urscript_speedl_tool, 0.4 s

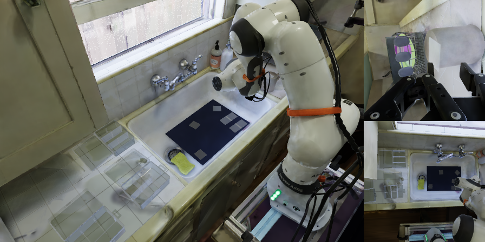R 424 757 1040, 77 31 56, -27 95 -16, 41. Camera 868, 0 73 69, 100 0 0

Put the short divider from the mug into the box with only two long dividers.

speedl(in_tool([0.005, -0.009, 0.025, 0.00, 0.00, 0.00]), a=5)
rq_move(136)
